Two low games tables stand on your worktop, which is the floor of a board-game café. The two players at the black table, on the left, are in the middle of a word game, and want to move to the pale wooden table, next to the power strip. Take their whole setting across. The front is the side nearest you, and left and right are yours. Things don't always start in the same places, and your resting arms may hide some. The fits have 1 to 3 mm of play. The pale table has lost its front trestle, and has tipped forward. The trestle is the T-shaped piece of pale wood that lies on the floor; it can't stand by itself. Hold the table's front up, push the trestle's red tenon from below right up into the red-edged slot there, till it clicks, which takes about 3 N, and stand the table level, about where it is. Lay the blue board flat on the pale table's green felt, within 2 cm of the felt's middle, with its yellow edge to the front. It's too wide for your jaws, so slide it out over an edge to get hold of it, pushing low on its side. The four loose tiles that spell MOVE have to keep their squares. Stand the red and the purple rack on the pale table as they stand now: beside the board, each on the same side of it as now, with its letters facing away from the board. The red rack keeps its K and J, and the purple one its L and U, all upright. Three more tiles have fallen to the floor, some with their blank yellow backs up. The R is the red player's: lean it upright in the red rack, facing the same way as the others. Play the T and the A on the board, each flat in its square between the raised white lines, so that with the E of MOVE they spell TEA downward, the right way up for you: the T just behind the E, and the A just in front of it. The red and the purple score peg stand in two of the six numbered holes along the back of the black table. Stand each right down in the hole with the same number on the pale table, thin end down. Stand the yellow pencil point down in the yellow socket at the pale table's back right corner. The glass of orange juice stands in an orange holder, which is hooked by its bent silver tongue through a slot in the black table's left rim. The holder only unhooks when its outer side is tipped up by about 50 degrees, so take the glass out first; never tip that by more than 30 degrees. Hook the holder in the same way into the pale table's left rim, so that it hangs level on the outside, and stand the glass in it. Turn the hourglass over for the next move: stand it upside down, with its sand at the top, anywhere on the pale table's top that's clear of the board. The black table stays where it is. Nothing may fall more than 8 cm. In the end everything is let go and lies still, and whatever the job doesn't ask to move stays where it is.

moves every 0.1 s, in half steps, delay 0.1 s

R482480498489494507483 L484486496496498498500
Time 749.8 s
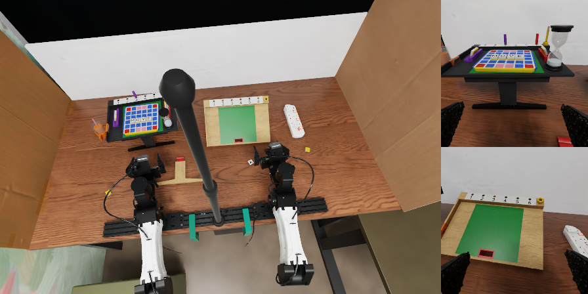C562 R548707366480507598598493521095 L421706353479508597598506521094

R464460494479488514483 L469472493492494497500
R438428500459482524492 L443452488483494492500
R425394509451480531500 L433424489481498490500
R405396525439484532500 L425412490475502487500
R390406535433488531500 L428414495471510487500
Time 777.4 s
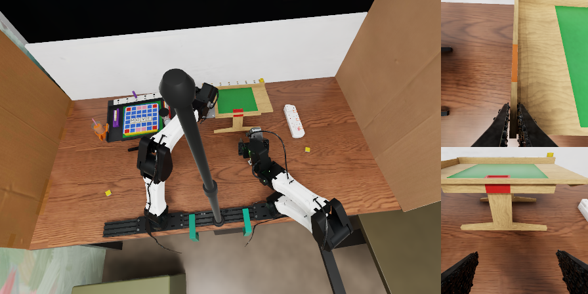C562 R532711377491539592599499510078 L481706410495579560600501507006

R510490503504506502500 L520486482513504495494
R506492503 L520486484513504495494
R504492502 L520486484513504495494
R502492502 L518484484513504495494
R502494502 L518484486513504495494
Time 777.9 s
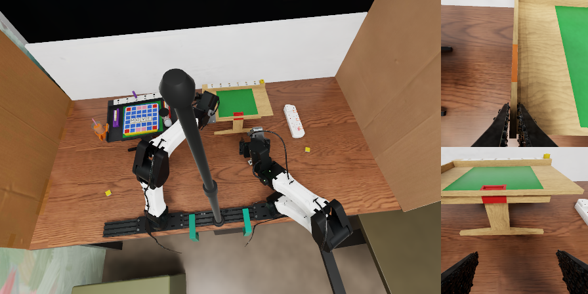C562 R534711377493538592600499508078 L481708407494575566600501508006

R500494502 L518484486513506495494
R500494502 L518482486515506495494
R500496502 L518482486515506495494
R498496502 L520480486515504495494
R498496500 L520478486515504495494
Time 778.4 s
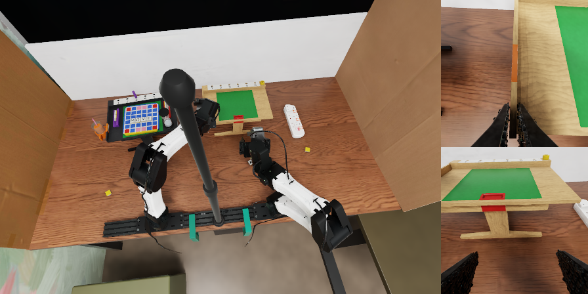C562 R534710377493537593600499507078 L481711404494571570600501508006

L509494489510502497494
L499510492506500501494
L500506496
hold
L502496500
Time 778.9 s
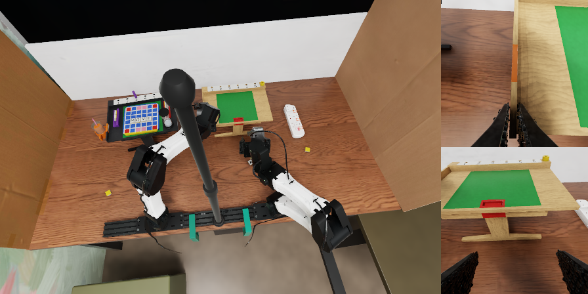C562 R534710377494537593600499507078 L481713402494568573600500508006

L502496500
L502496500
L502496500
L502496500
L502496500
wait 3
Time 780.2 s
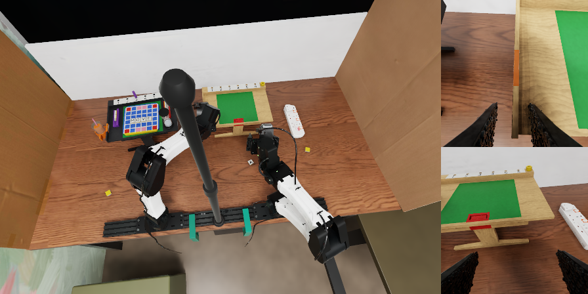C562 R545702376501536593600501499078 L480711401492567574600502508028

R597438478499488494500 L517394470505500490500
R582442480497482492500 L506374484505498490500
R568446483497476492500 L494360501503494492500
R541474488494472495500 L473362533505498488500
R525504492490472501500 L460378560508500485500
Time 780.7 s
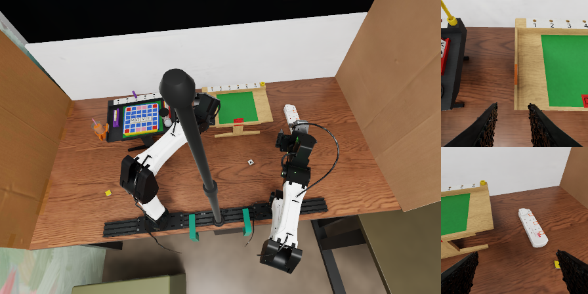C562 R574689371515537592599498484078 L480686396493566575600502507028

R498516498492472503500 L434438594508506485500
R483508504498474502500 L430486618505516488500
R477498506502478500500 L422542619498524496500
R483498504500484500500 L421566611496528500500
R490502503500490500500 L412554596502530502500
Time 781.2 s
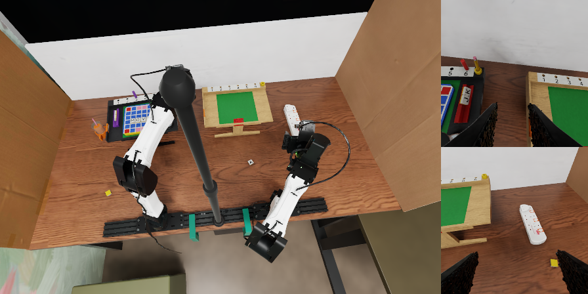C562 R577690370507541591600498493078 L461668416496554584599491510028

R492504503500492500500 L407550587504532504500
R494504501500494502500 L394548574505530509500
R496506502 L387548565507530511500
R498504502 L386592559503528512500
L385636561499528512500
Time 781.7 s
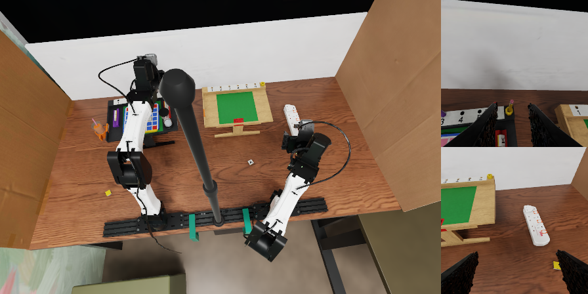C562 R576690370504541591600498497078 L433664432499538592600496503028

L426690541487524507500
L464716520482522502500
L498692500482518496500
L509656491482514494500
L532590497490516495500
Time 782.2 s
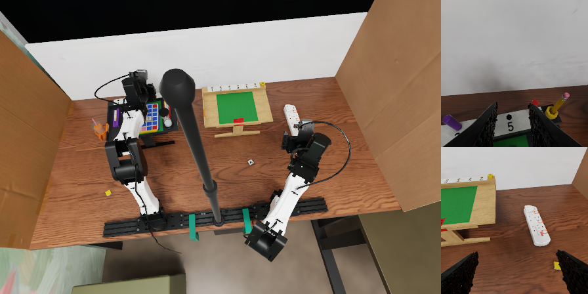C562 R575690370503541591600498497078 L418688437501535594600503498028

L554536505496520496500
L547524509496518496500
L540528506494516495500
L524528504494512495500
L516528504494510495500
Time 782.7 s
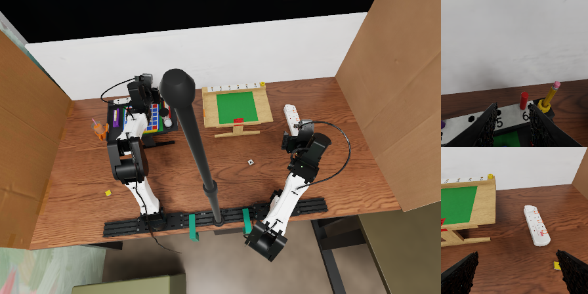C562 R575690370503541591600498497078 L422692437505535594600503494028

L516528504494510495500
L516528504494510495500
L512528503494508495500
L510528505494506495500
L506524505496504498500
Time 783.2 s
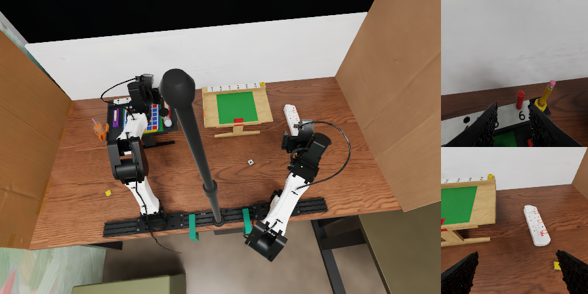C562 R575690370503541591600498497078 L423693437508535593600502491028

L502514502
L500506500
hold
L498504498
L498504498
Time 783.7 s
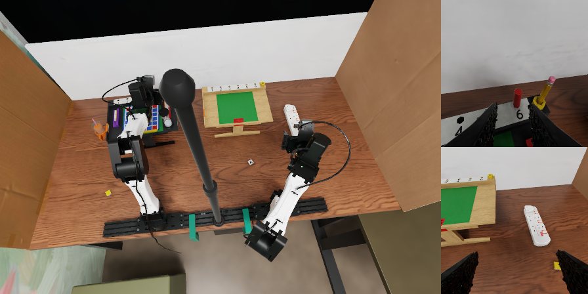C562 R576690370503541591600498497078 L424695438510536593599501489028

L498504498
L498504498
L498504498
hold
hold
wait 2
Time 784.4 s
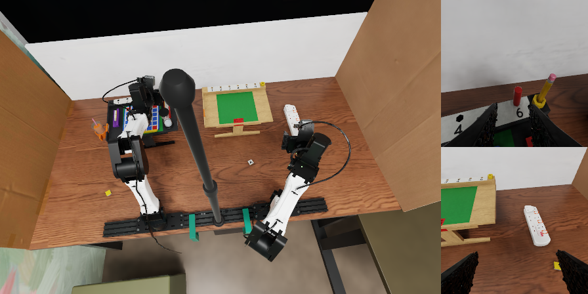C562 R576690370503541591600498497078 L424695437510536593599501489028

L504510517
L509522535
L514530544
L515520548500500498500
L510494545
L506480545510498499500
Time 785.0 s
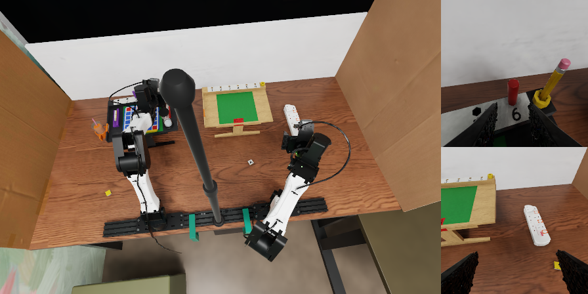C562 R576690370503541591600498497078 L426705442512540591599500487028

L501476534508498499500
L502478522506498499500
L500474516506498499500
L501474514506498499500
L501474514506498499500
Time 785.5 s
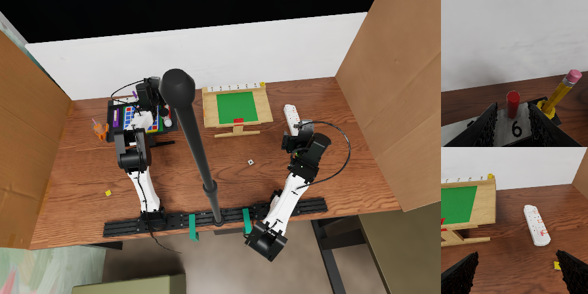C562 R575690370503541591600499497078 L427705445512539591599500487028

L501474514506498499500
L501478510
L501490506
hold
hold
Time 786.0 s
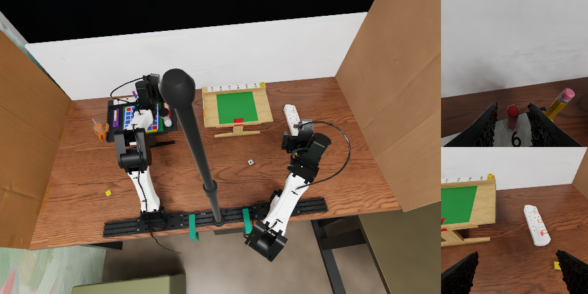C562 R576690370503541591600499497078 L427702447511536593599500488028

hold
hold
hold
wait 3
R477492514503484494466 L500500500500500500471
R453482529505468490466 L500500500500500500471
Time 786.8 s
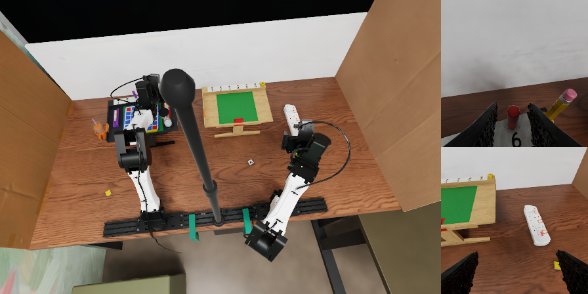C562 R575690370503541591600498497069 L427702447511536593599500488019

R421472546507446487484 L501462494506500501490
R398458554510430483500 L501426488514500501490
R378440554518418480500 L504412484516500502490
R366428551526412477500 L504400482518500502490
R355430540530410479500 L501428488514500501490
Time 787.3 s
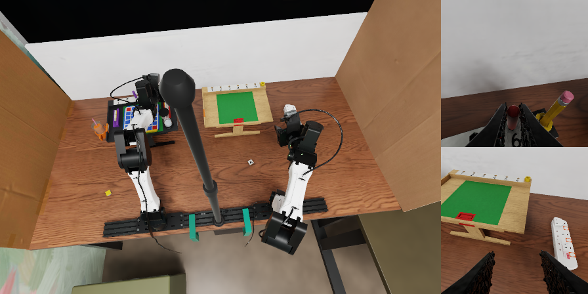C562 R560690381473541587594493533045 L427700447511535593599500488011

R350434531532408481500 L501466494506500501490
R349438519536410485500 L502440480510500501490
R348436509539410488500 L505398466516500502490
R348440497541410492500 L513376429514504505490
R349444487543410494500 L522362396513508507490
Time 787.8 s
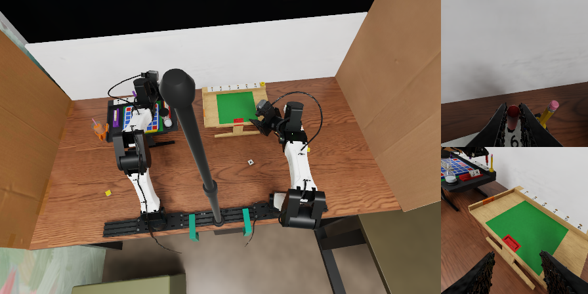C562 R531685389432536564561478576045 L427693445511533594599501488011

R354450475542412498500 L563400388506530521490
R359452468544414502500 L601450398497552534490
R383454466540428506500 L633502413490572541490
R409456465535440508500 L645524420491582545490
R446466477523462508500 L643512414502588542490
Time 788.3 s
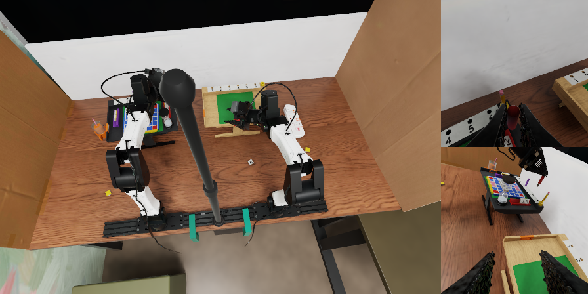C562 R504683386408528528516462591045 L442680428528539588593512465011

R471474491516478506500 L640488405512592539490
R486478495510486505500 L635464393523596532490
R488474495508490505500 L632446387529598527490
R488470495510490505500 L627434376534600518490
R490468495510490505500 L622430369539600512490
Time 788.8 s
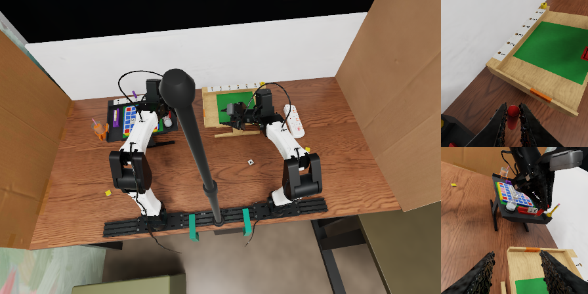C562 R500684385406526521509458591045 L469687411561553559556524421011

R490470495508490505500 L610428364540596502490
R490470495508492505500 L600426363543592496490
R493476493506494503500 L577438389537576492490
R495486493504496502500 L561450414533564487490
R496490496 L534460445525542488490
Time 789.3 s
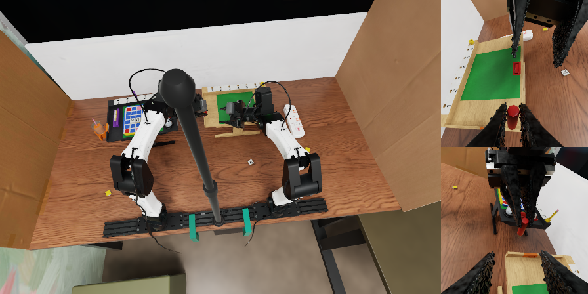C562 R499681385405524519506456589045 L488682389583550526508535407011

R500496498 L518466464519526490490
R500496500 L508472477513516491490
R500496500 L506476479509512493490
R500496500 L504478480507510493490
L504478482507508495490
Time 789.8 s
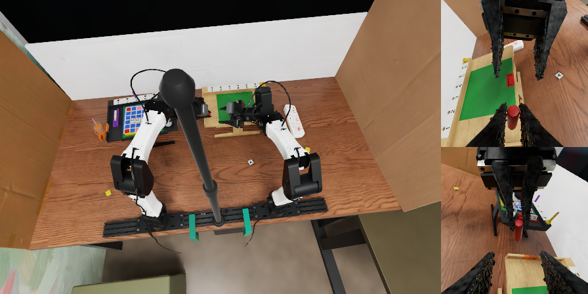C562 R499681385404523518506456589045 L491679386586547519498541409011

L504480484505506494490
L501482488504504496490
L501484490
L499490494
L498496498
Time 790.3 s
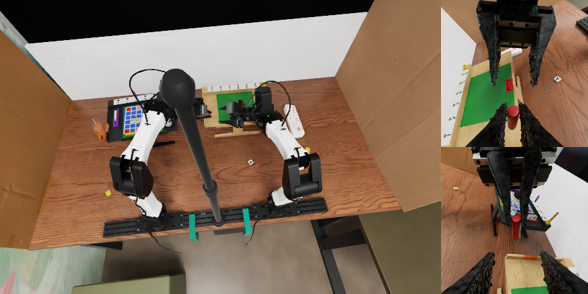C562 R499680385404523518506455589045 L492677384588544517496543410011

hold
hold
hold
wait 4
R490518501494500501500
R480536500490498503500
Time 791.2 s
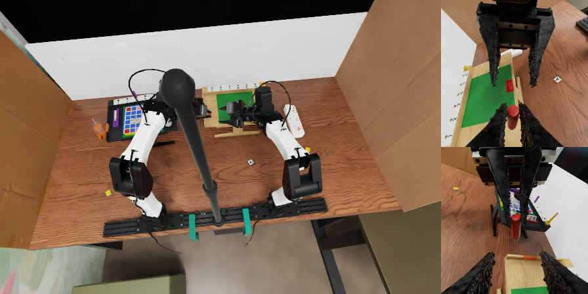C562 R498679385404522518506454589045 L492677383588544517495544410011

R472546501483498504500
R470560503478500504500
R469548509478502502500
R472532515482502500500
R476530516484504498500
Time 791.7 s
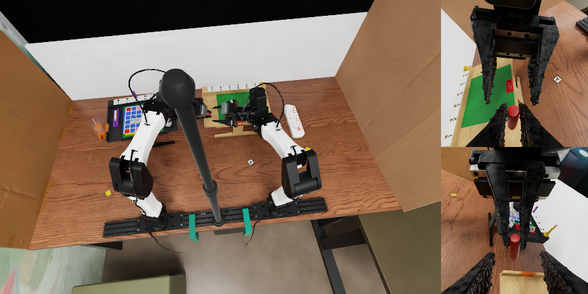C562 R492678384402516515505451587045 L492677383588544517495544410011

R476530518486504497500
R484526517490504497500
R492522515492504497500
R499520514494504497500
R499520514494504497500
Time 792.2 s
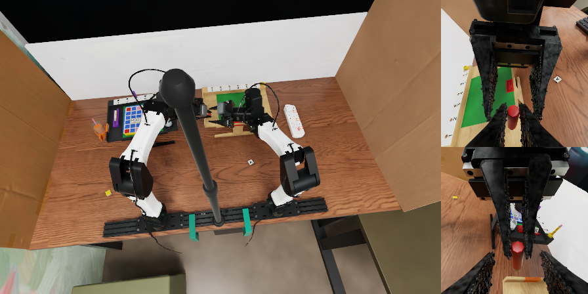C562 R488680385402517514505454589045 L492677383588544517495544410011

R499520514494504497500
R499520512494504497500
R497518510494502497500
R499512506
R500506502
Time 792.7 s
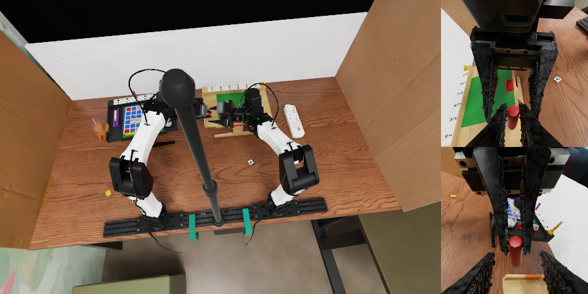C562 R488682386403518516506456590045 L492677383588544517496544410011

hold
R500500500500500500460
R500500500500500500460
R500500500500500500480
R500498500500500500491
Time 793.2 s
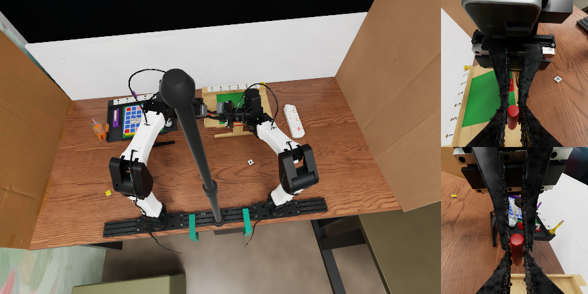C562 R488682386403518515506457590011 L492677383588544517496544410011

R500500500500500500491
R500500500500500500490
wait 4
L500502500500500500516
L500502500500500500516
L500502500500500500512
hold
hold
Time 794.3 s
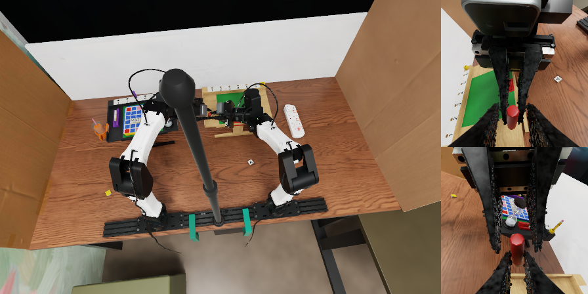C562 R488682386403518515506457590011 L492677383588544517496544410025

hold
L472490499500498500500
L442480498500496500500
L405472505500480500500
L384464511504468500500
R517502536496516500490 L367470505500450500500
R529508569490530497490 L355486500494436499500
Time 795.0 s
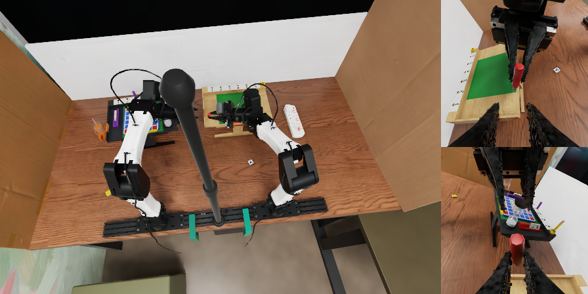C562 R488682386403518515506457590011 L475674384584546527508539408025

R543514613482548496490 L348510493484422496500
R558522644476564496490 L345524486477414492500
R575526658472574499490 L348534475473412485500
R586528663470582501490 L350536469474410483500
R600528661469586505490 L357540460478410478500
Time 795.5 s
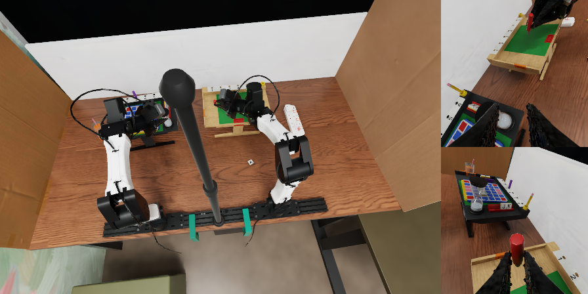C562 R495686408412524542533467589011 L443674380561546565555535424025

R611528658473588507490 L360542454482408476500
R626528651475588512490 L365546442485408472500
R634528644479590514490 L370548437487408471500
R647524633482590518490 L376550431493408469500
R655520622486592521490 L381552426497408468500
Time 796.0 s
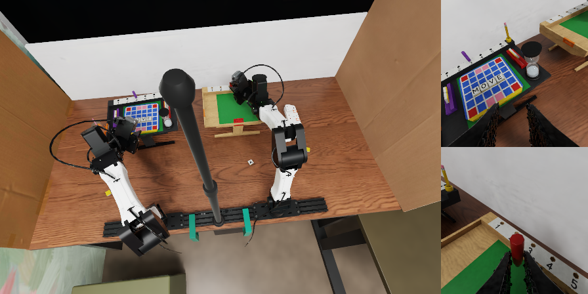C562 R515692437443531576575483563011 L416680368519545587592522468025

R655516602490586521490 L389554421503410468500
R650514587494582521490 L396556417505412468500
R628514565498568518490 L422554432505430470500
R609514551498558516490 L443548446505444472500
R579520532497540510490 L467534471504466480500
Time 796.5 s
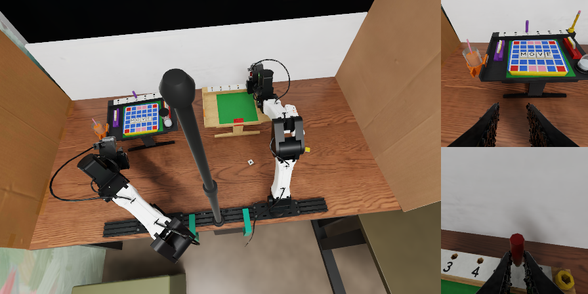C562 R539696455481532593598496521011 L398688352478541589597508521025

R556522522497528506490 L477524486501480486500
R525530513496514502490 L482516494499488492500
R501534510494506499490 L486512495498492496500
R497524508 L486512497498492498500
R499510506 L488512497498494498500
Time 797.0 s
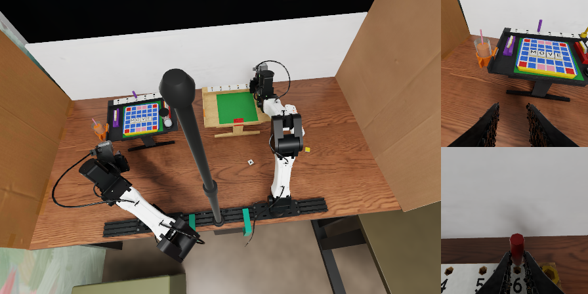C562 R545702458492535593600499509011 L396690350472540587595502530025

R502502504 L490512497498494498500
L494508497
L496506500
L498504500
R500504502
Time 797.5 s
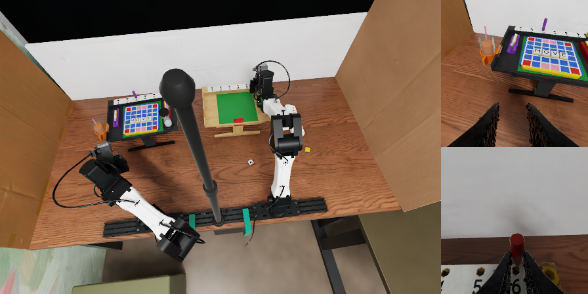C562 R545702459493535593600499508011 L394691349470541586594501533025

hold
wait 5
R498504498
R498508498
R496514496
R496518496498498500490
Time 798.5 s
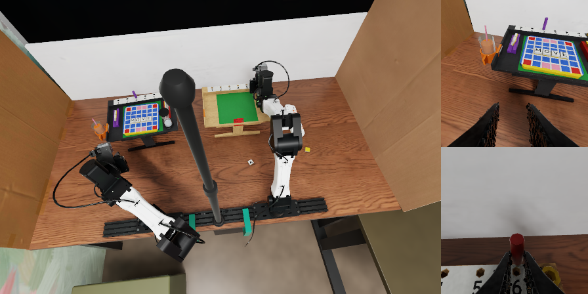C562 R545702459493535594600499508011 L394692349469541586594501533025

R497522494
R499524492
R499520492
R499520492
R499520492
R499520492
R499520492
R499518494
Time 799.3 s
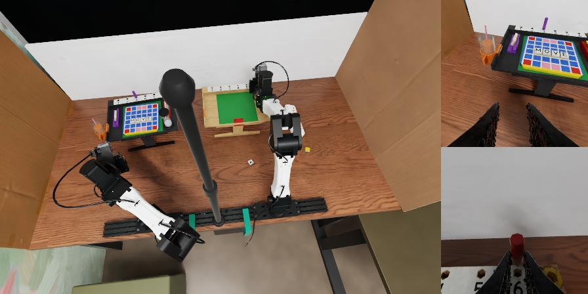C562 R544703459493535594600499508011 L394692349469541586594501533025

R498512496
R498506498
R498504498
hold
hold
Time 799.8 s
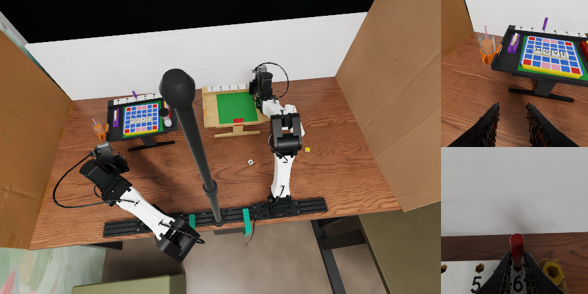C562 R544705459493536593600499508011 L394692349469541586594501533025

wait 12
R500508500498500500490
R500516502496500500490
R500524502
R500532502494500499490
R502532502492500499490
R500532502492500499490
R500530502494500499490
R502530502492500499490
R502532502492500499490
R500530502492500499490
R500530502494500499490
R502528502494502499490
R502528502494502499490
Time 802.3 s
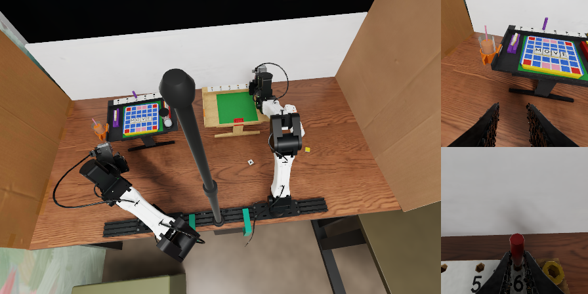C562 R544705459493535593600499508011 L394692349469541586594501533025

R502526500494502499490
R502526500494500499490
R502526500492500499490
R502526500492502499490
R502526500494502499490
R502522498
